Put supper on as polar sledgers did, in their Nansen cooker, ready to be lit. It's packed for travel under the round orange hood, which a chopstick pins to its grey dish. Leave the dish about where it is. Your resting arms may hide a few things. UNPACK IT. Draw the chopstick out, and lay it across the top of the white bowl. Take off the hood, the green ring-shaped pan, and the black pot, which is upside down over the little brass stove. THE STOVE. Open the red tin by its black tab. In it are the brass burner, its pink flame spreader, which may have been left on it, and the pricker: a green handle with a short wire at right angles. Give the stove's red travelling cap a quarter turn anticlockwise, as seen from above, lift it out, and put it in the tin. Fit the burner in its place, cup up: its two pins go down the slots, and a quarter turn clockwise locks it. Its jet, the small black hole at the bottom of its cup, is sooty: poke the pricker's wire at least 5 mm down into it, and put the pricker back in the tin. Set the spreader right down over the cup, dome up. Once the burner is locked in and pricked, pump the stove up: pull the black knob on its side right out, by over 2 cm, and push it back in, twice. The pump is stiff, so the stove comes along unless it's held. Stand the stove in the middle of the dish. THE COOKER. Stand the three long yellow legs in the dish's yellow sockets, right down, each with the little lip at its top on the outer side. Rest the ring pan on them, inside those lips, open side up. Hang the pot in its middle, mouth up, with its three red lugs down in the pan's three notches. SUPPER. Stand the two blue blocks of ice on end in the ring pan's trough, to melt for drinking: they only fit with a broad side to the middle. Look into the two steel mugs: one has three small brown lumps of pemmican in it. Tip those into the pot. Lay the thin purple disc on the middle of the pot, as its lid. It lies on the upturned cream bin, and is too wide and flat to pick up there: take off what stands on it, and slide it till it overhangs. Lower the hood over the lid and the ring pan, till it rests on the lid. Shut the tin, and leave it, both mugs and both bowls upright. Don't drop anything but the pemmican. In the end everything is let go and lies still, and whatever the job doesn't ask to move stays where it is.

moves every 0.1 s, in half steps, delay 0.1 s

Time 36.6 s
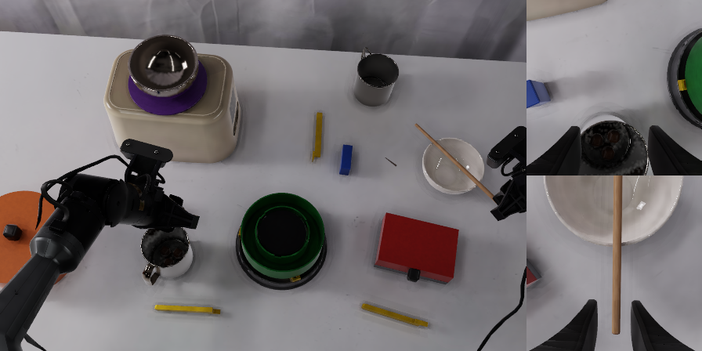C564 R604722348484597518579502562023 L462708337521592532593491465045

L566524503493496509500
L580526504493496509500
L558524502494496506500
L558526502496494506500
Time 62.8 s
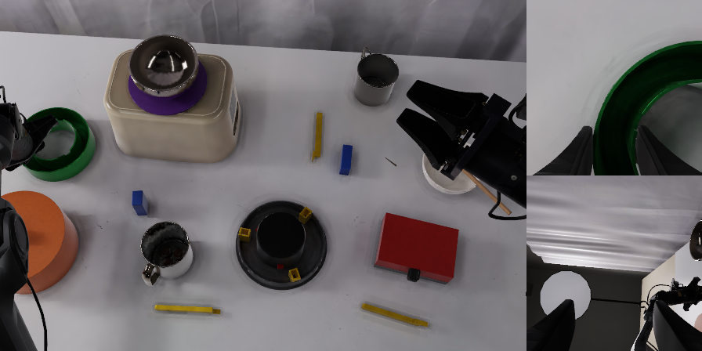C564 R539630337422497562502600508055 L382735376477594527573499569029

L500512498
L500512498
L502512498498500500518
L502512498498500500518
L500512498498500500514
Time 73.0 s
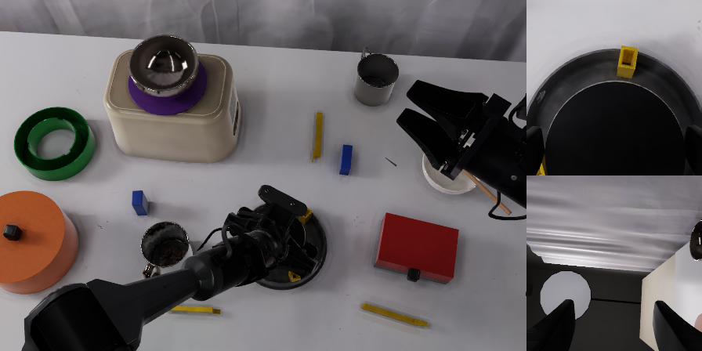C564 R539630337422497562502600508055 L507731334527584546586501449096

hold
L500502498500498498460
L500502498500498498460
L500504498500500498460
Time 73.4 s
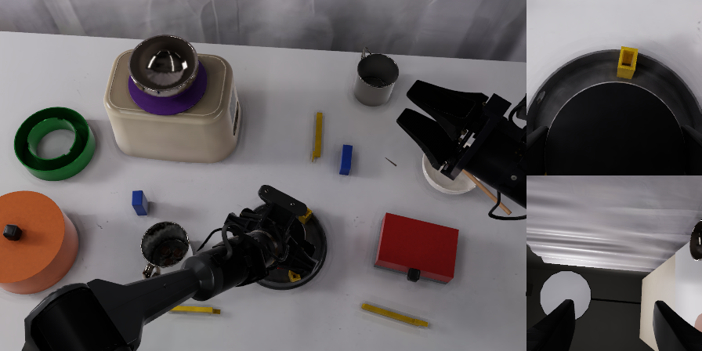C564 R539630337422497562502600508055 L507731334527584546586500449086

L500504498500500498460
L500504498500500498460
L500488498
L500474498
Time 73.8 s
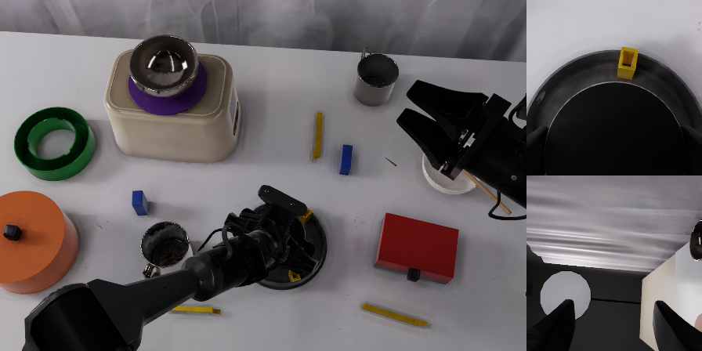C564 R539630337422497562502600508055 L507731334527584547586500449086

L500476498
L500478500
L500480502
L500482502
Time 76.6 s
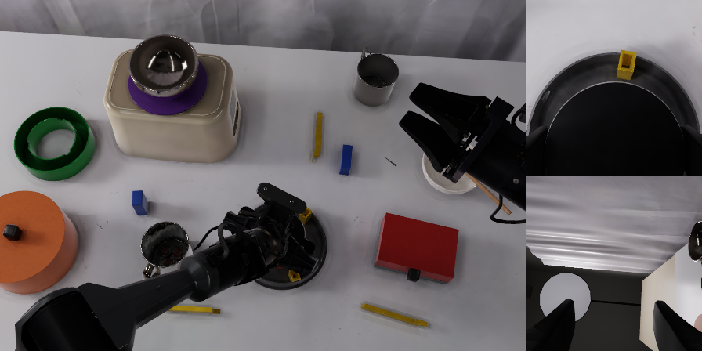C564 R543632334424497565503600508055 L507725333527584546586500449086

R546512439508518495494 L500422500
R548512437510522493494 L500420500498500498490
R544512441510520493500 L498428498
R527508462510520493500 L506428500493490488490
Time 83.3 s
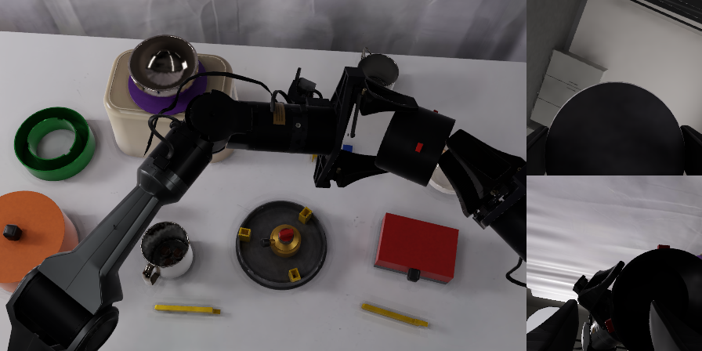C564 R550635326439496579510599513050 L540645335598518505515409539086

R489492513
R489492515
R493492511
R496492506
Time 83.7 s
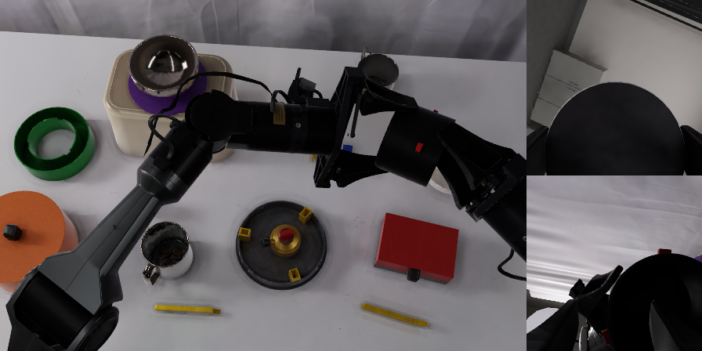C564 R549635328439496579511599513050 L540645335598518505515409539086

R498492502
R498492500
R498492500
R498492500502500498460
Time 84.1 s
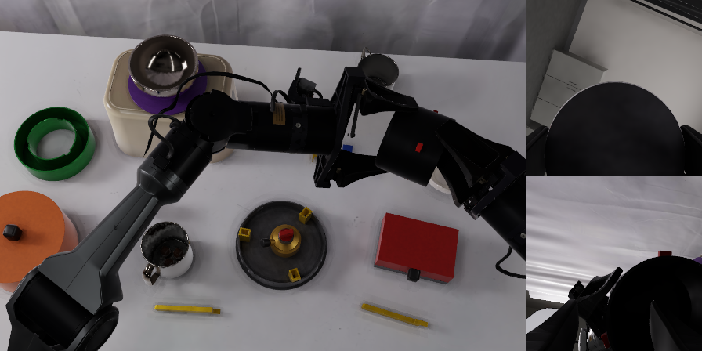C564 R549635328439496579511598514050 L540645335598518505515409539086

R500494500502500498460
R500496500500500498464
R500500500500500498483
hold
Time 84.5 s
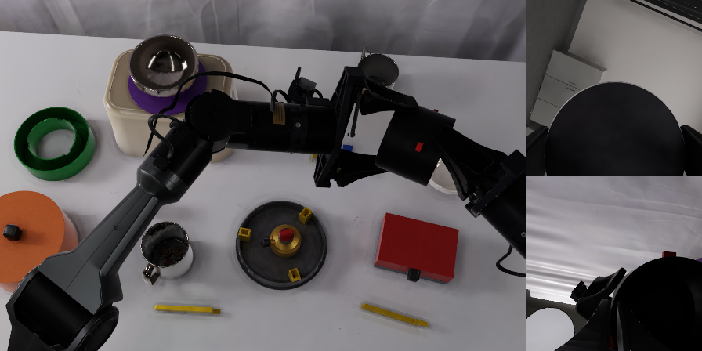C564 R548634328439495579511598514004 L540645335598518505515409538086

hold
hold
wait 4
L500502498498500500515
L500502498498500500515
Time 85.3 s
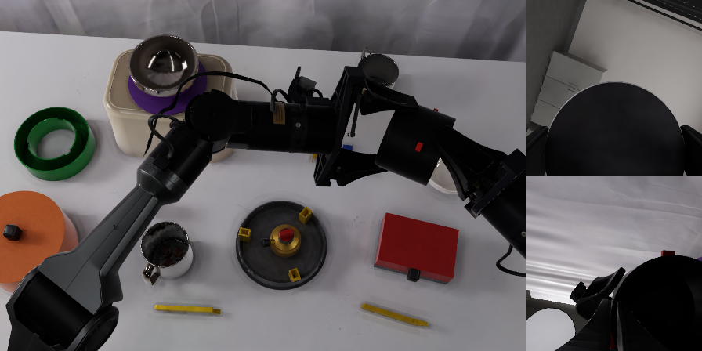C564 R548634328439496579511598514004 L540645335598518505515409538087

L500502498498500500512
R500496498
R500494500 L498504498
R500494498
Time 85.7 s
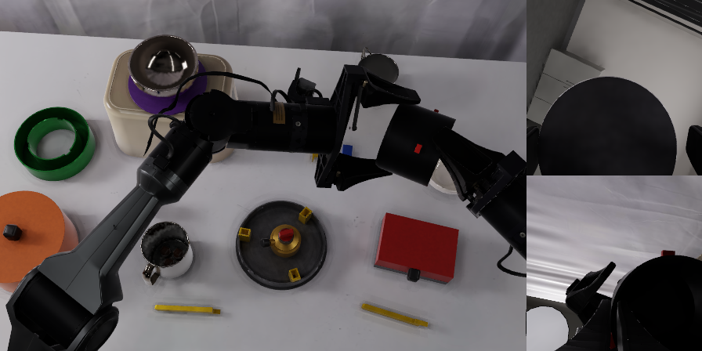C564 R548635328439497579514598515004 L540644335598517505514410541099

R500494498 L470502498506500504500
R500494500 L440502496506500506500
R500494500 L427502495508500505500
R500494500 L423516489515498515500
R500494500 L425532485522496523500
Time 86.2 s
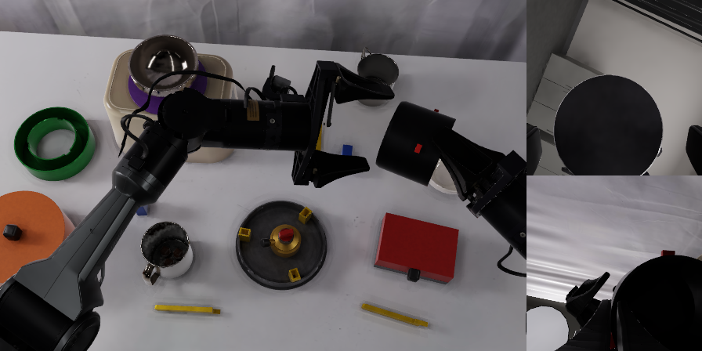C564 R548635328439497579514598515004 L530644336598519509514410542099

R500494500 L427540485524494526500
R512514495498506494497 L425548487526494530500
R524534492499512484497 L423552487526494532500
R531546490498516476497 L425550489526494530500
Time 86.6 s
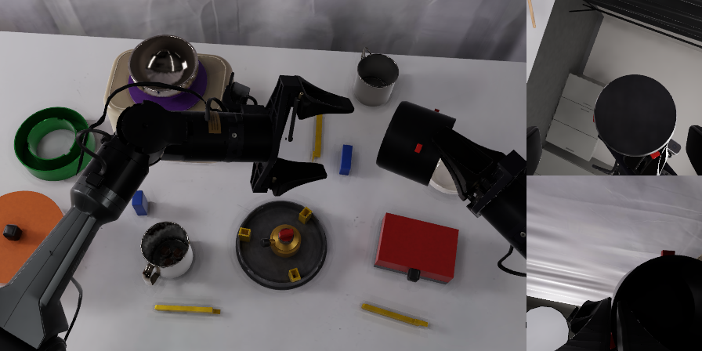C564 R549636328440499580516598514004 L517649334594531516524409534099

R535556488498518470497 L423550489526494532500
R539556485498518468497 L421552489526494532500
R539554485498516468497 L423550489524496532500
R539556485498516468497 L423552489524496534500
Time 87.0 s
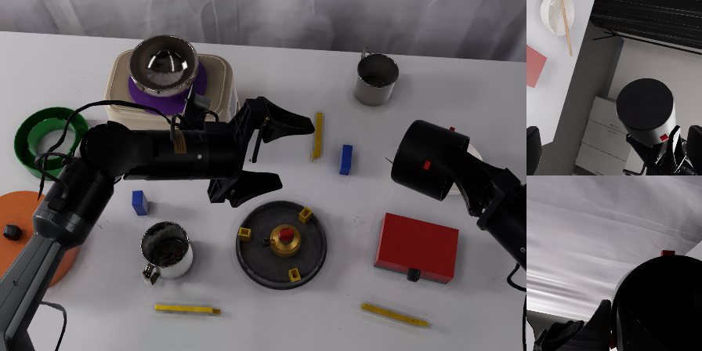C564 R555645327447509585532594510004 L505655333587542525536410526099

R539558485498516466497 L421552489524496534500
R539556485498514466497 L421550489522496535500
R541558485496514466497 L419550492522496535500
R543560483494514464497 L417550494523496537500
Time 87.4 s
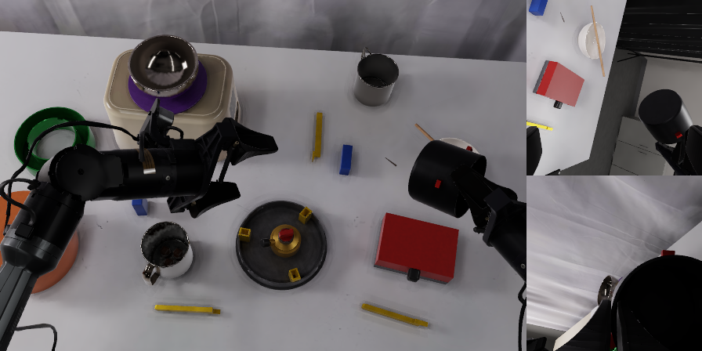C564 R561654325455520587548587505004 L492661331579552533548415519099

R541558483494512466497 L421550493520496535500
R543558483494512464497 L419550494521496537500
R543560483492510464497 L417550492519496539500
R543560485492510464497 L415548494519496537500
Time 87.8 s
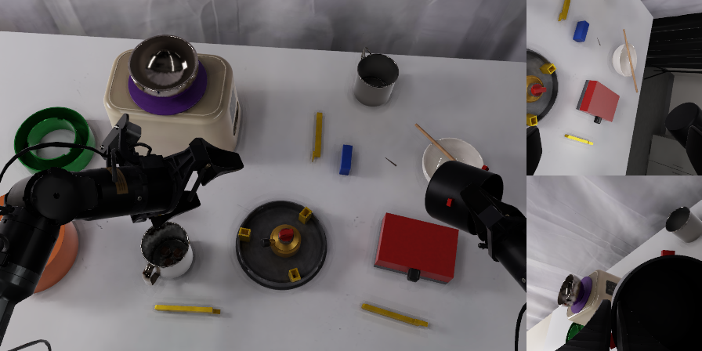C564 R567663322464531588563578499004 L479667329568561540561422515099

R543560483490510465497 L416548496517496539500
R545560483490508465497 L414548496517496539500
R545560483488508467497 L416548496515496539500
R545560483488506467497 L413548494513498539500
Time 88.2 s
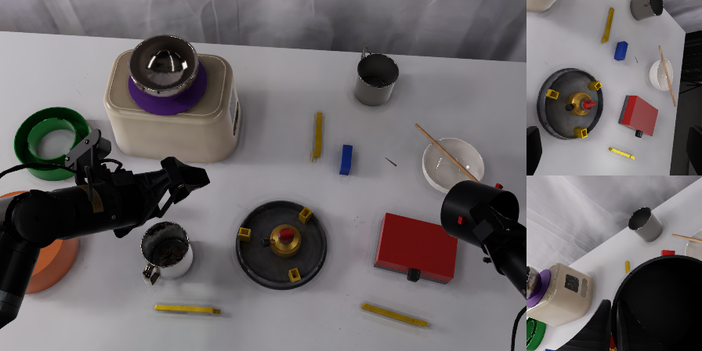C564 R573672320473542586575565492004 L466673328555569547573433513099

R547562483486504467497 L411548494511498541500
R547562483486502465497 L411546494511498541500
R547564483484502467497 L411548492507498542500
R547566483480500467497 L411546492505498542500
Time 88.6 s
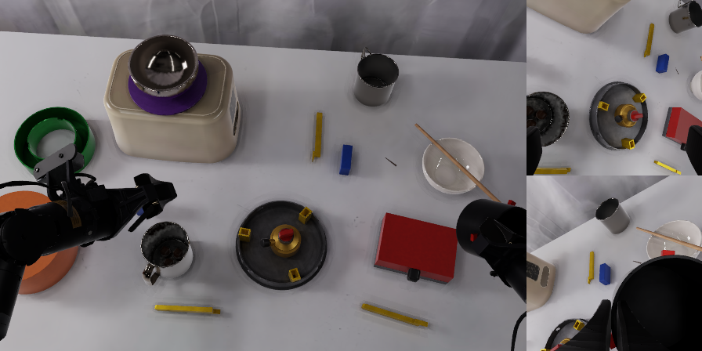C564 R579681318481552583585551488004 L453680327539576552584447514099

R549568485478500469497 L409546492503500542500
R549568485478498469497 L409546492501500542500
R549570485478496471497 L409546492499500540500
R547568483476496472497 L409546492497500540500
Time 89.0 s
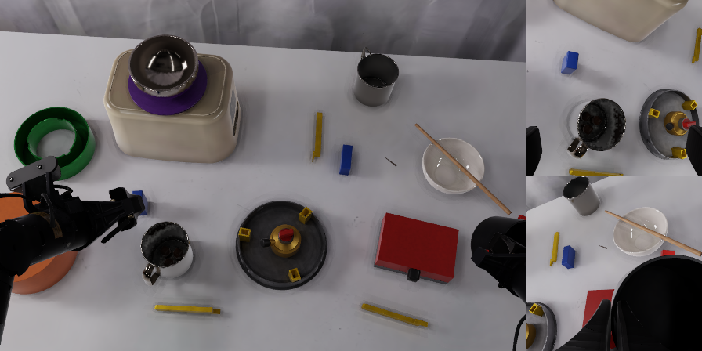C564 R585690315487564576592536485004 L439686325523582552592464517099

R547568483476494474497 L409546490493502541500
R547566481476492474497 L407544490491504541500
R547566481476492476497 L407546490487504539500
R549570481472488476497 L411554490485504537500
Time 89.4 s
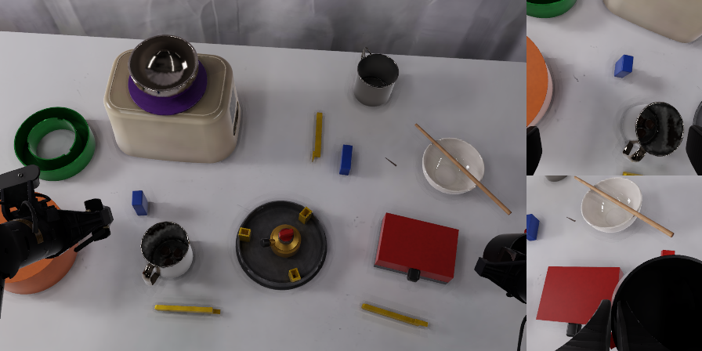C564 R591700313492575566596523486004 L426692324507587549596481520099

R551574478470486474497 L415562490480506535500
R543562481474488478497 L431556491484506529500
R545562481474486478497 L455538493489508521500
R549568481470484478497 L478522498493508513500
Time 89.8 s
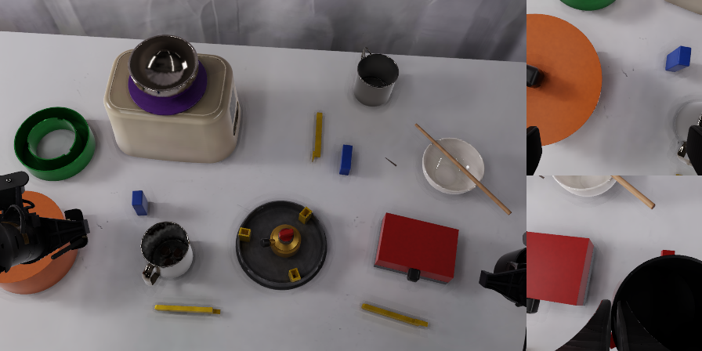C564 R597710311495584553599511491004 L415699322495590542598495521099

R543558483477486482497 L488514499495508508500
R531554490485490487497 L492512499496506506500
R522550495495496490497 L492510499496506506500
R516552495497498492497 L492510499496506506500
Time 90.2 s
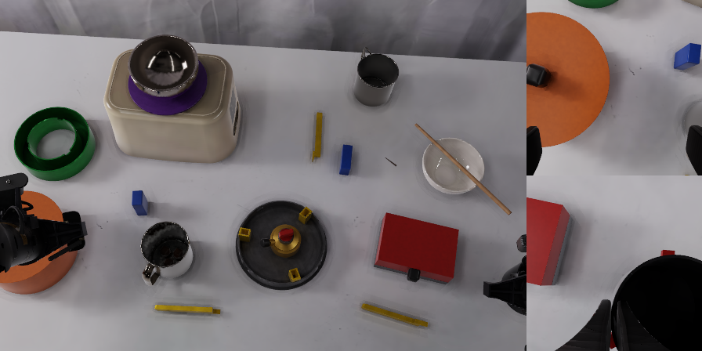C564 R602719309498590544600504497004 L415699322495591542598496521099

R510544493 L492510499496506506500
R508536495 L492510499496506506500
R506530496 L492510499496506506500
R504530496 L494510498496506506500
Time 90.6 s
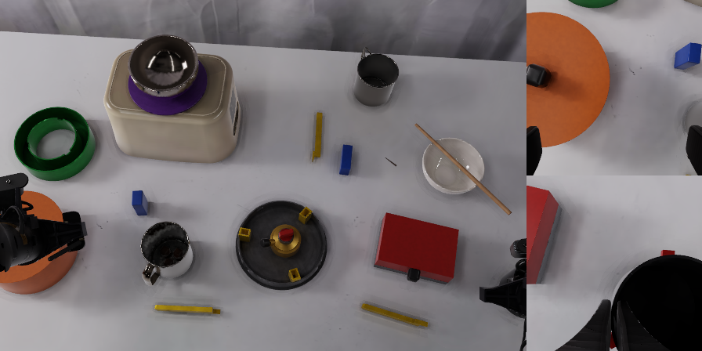C564 R602725309498590544600503498004 L414699322494591542598497520099

R504528494 L496508498498504504500
R504524494 L498504498
R504522494
R503522492
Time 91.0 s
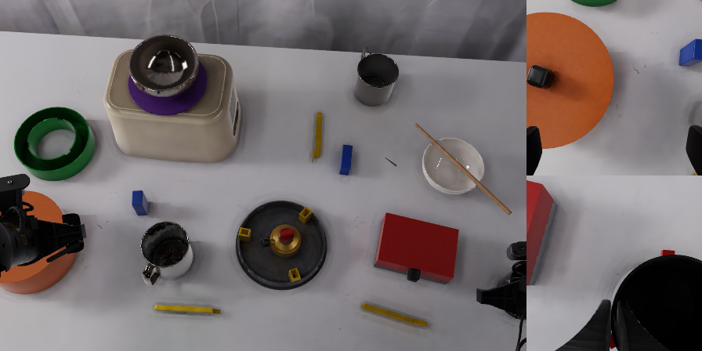C564 R602728310498590544600503498004 L414700322493591541598499518099

R503524492
R501518492
R503512492
R501510490
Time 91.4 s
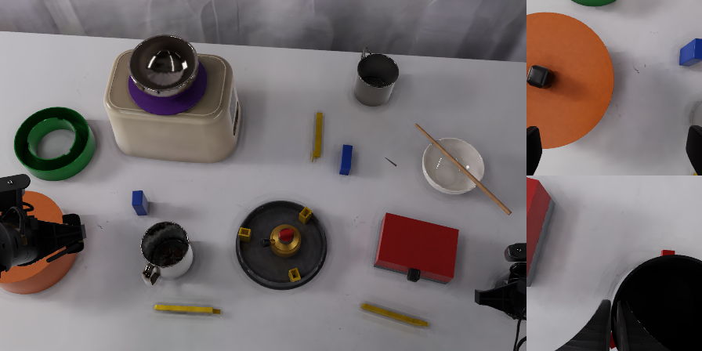C564 R602730310499589545600502498004 L414700322493591541598499518099

R501510490
R501510490496500500540
R501510490496500500540
R501510490498502500533
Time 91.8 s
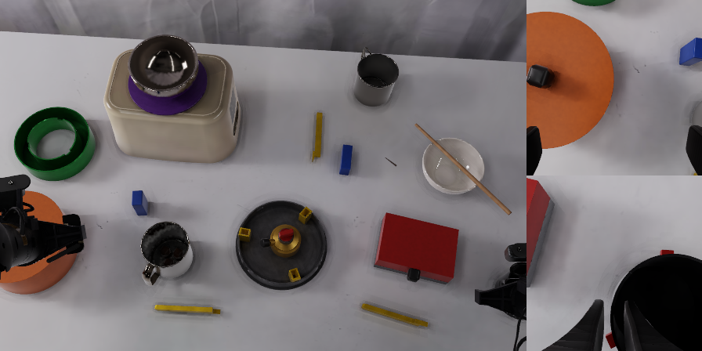C564 R602730310499590545600502498033 L414700322493591541598499518099

R501510490498502500514
R501510490
R501510490
R501510490
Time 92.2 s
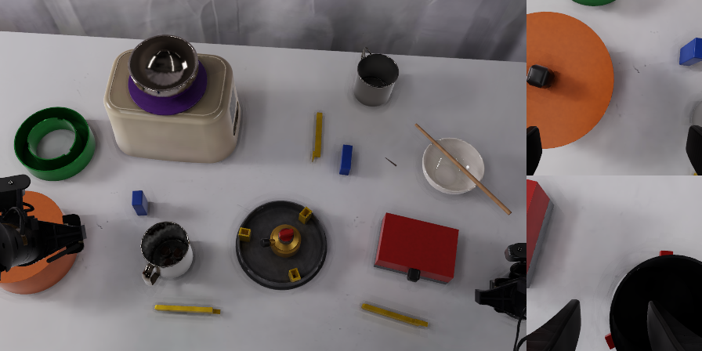C564 R603730310499589545600502498047 L414700322493591541598499518099

R499510488
R499510488
R501510490
R499510490
R499510488
R499510488
R499510488
R499510488
R499510490
R499510490
R502506494
R500506494
R500506494
R500506494
R500506494
R500506494
R500506494
R500506496
R498506496
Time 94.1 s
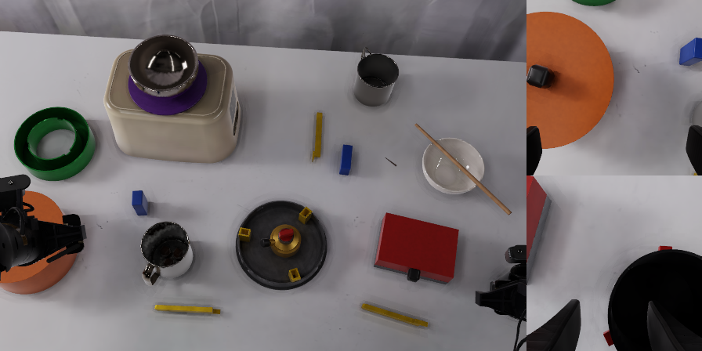C564 R603731309499590545600502497047 L414700322493591541598499518099

R498506496
R498506496
R492470497
R488434497
R462426501498506502500
R438440502498508502500
R424466503496512504500
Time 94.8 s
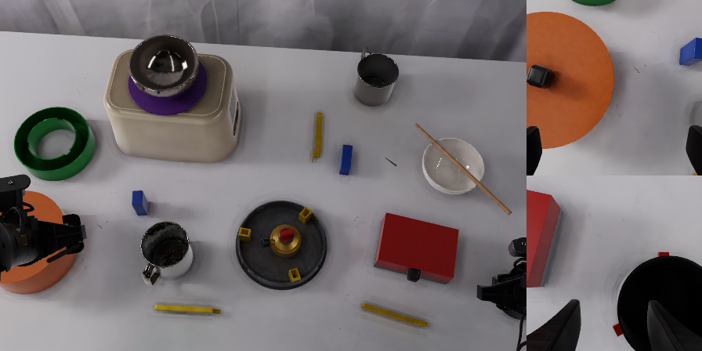C564 R598722310500590544600503495047 L414700322493591541598499518099

R422478505496512504500
R420488507494514504495
R420494507494514502495
R422498507494514502495
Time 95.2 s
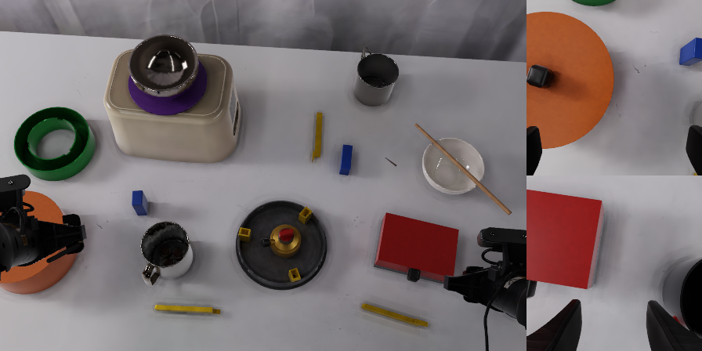C564 R584721311500592540599505488043 L414700322493591541598499518099

R424502509494514500500
R450500505496510500500
R458508505496510498500
R460514505496508498500
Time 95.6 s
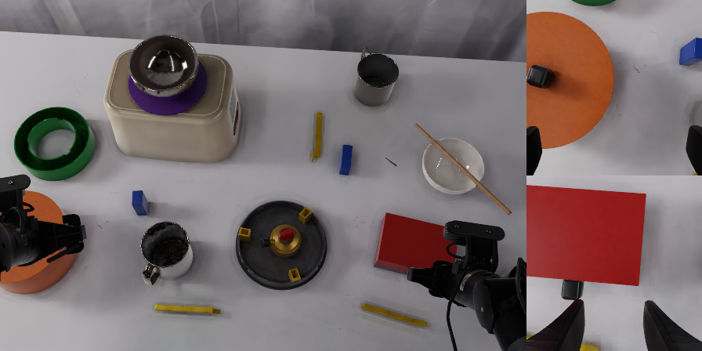C564 R574721312502592538598506482041 L414700322493591541598499518099

R458516505494508498500
R470510506496506498500
R478510507498506496500
R482512505498504496500
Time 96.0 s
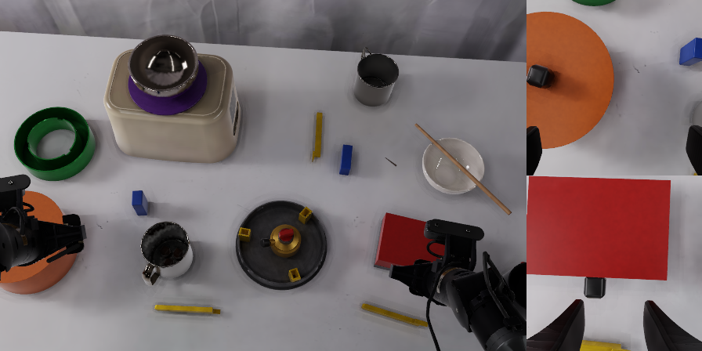C564 R568724312503593535597505478041 L414700322493591541598499518099

R486514503498504496500
R488512505
R488510507
R488510507500500496500
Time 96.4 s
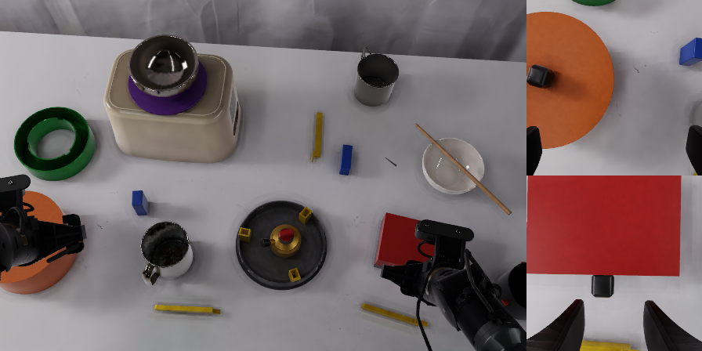C564 R566726312505594534597504475041 L414700322493591541598499518099

R488512505
R490510505
R492504507
R496500506
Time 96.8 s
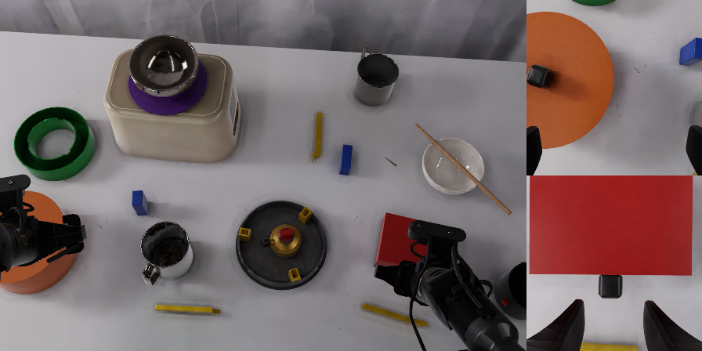C564 R564728312506594533597503475041 L414700322493591541598499518099

R498498504
R500498504
R500498504
R500498504
R500498504
R500498504
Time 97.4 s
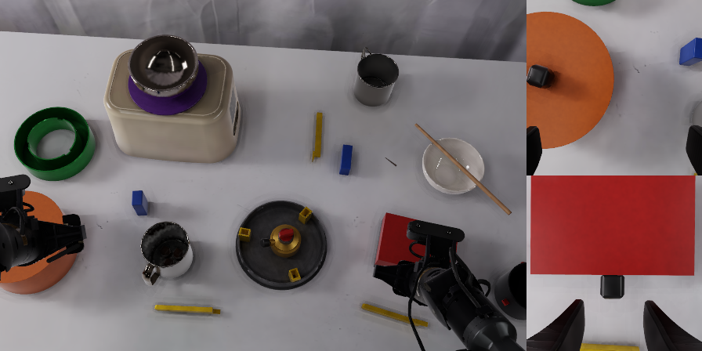C564 R564728312506594533597502475041 L414700322493591541598499518099

R500498504
hold
hold
hold
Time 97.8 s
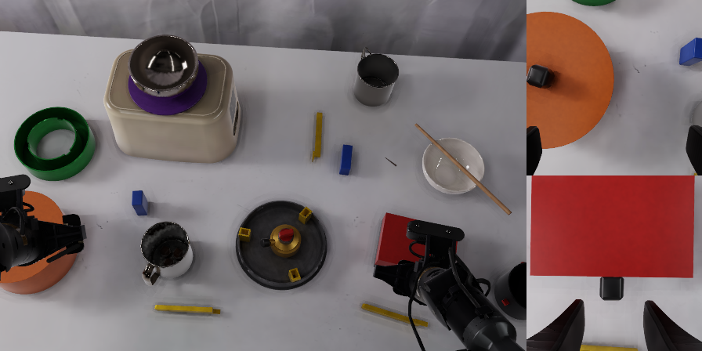C564 R564728312507594533597502476041 L414700322493591541598499518099

R499524510500502500495
R501550520500502500495
R501556520500500500495
R505552514500500500495
R506532506
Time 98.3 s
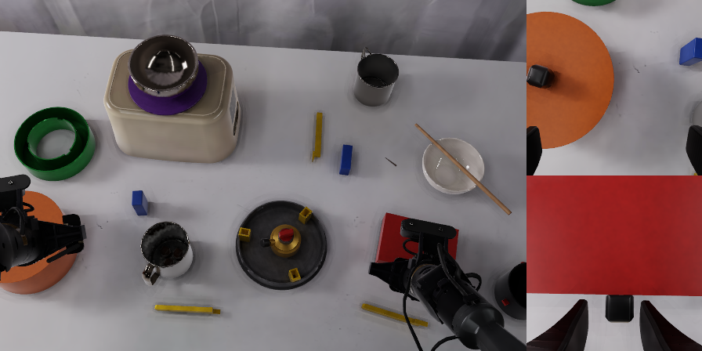C564 R563736316506594534597502476034 L414700322493591541598499518099

R508516499
R508506497
R506504498
R506504498500500500495
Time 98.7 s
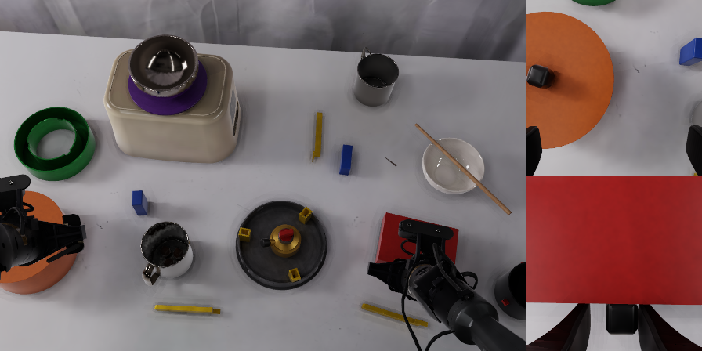C564 R564737316507594534597502476033 L414700322493591541598499518099

R506504498500500500495
R506502498500500500495
R506502498500500500495
R504502498500500500495
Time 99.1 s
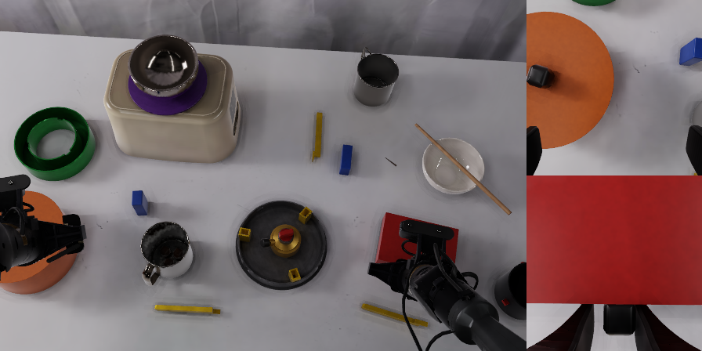C564 R564738316507594534597502475026 L414700322493591541598499518099

R504502498500500500495
R502502498500500500495
R502502498500500500495
R502502498500500500495
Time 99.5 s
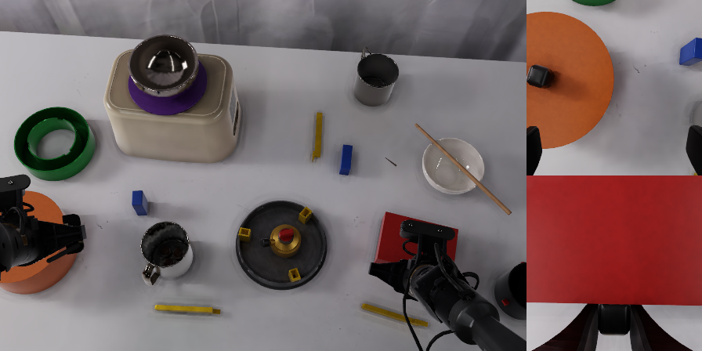C564 R564738316507594534597502475020 L414700322493591541598499518099

R502502498500500500495
R502502498500500500495
R502502498500500500509
R502478504
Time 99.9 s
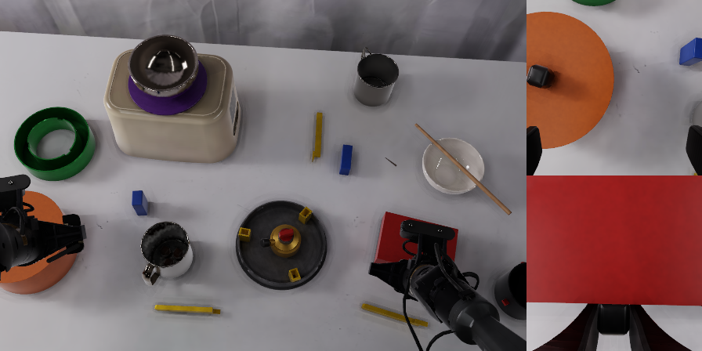C564 R564738316507594534597502475020 L414700322493591541598499518099

R505452512498500500500
R510432523
R510420533498498502500
R513424543
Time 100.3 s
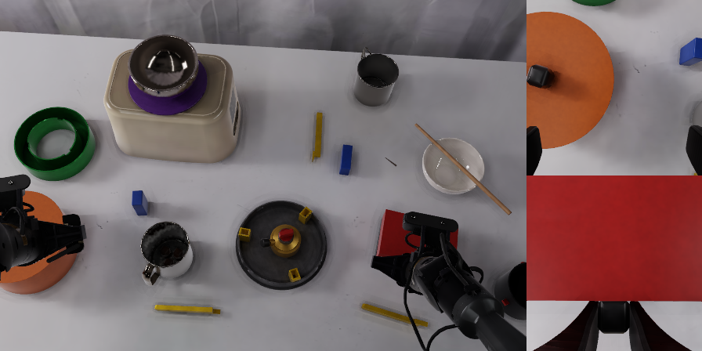C564 R565731319507595531597501475020 L414700322493591541598499518099

R513426549
R516434555500500502500
R516444559
R516458561
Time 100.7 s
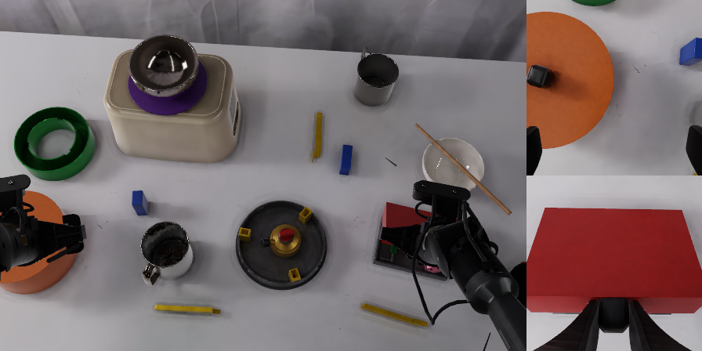C564 R567720328507595531597501475020 L414700322493591541598499518099

R518468563496500502500
R518478565
R518486563494500502500
R511494541
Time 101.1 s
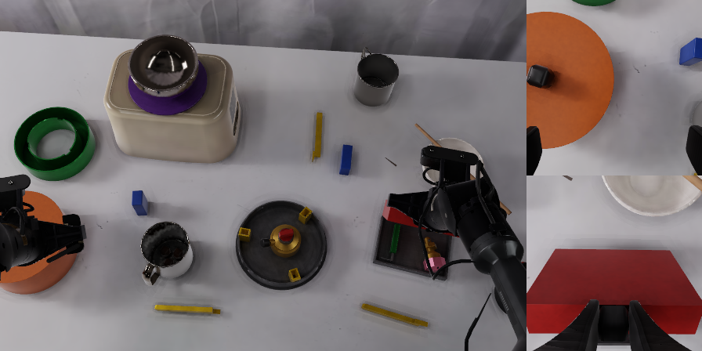C564 R570716340507595531597501475020 L414700322493591541598499518099

R510500533494500502500
R508504532
R510504533
R508504524
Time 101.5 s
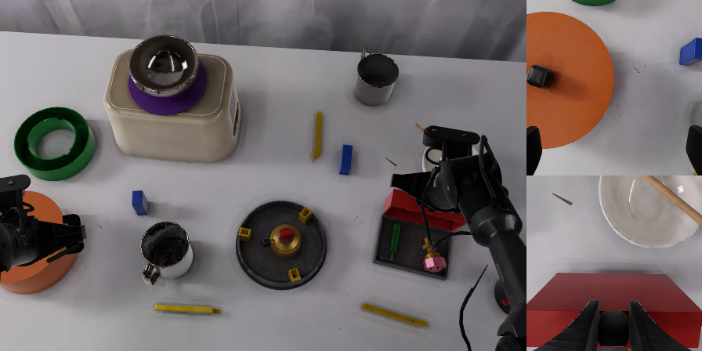C564 R572716347507595530597501475020 L414700322493591541598499518099

R505506518
R505506514
R505506512
R503506512
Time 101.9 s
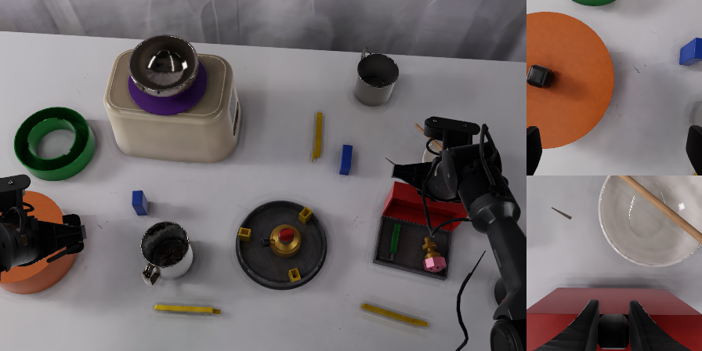C564 R573717350507595530597501475020 L414700322493591541598499518099

R503506512494500504500
R503506512494500504500
R502504506
hold
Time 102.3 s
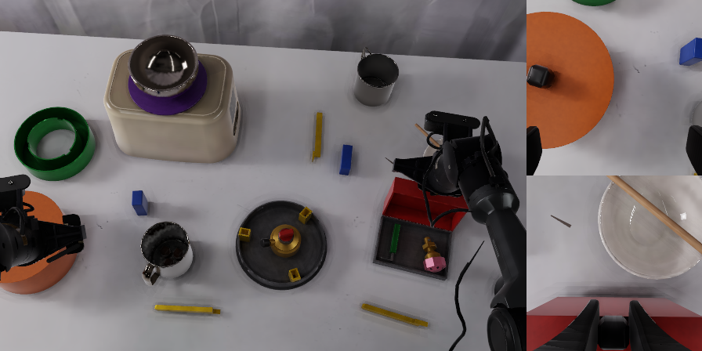C564 R574718353506596529597501476020 L414700322493591541598499518099

R500502496
R500500494498502502516
R500500494498502502516
R500500494498502502509
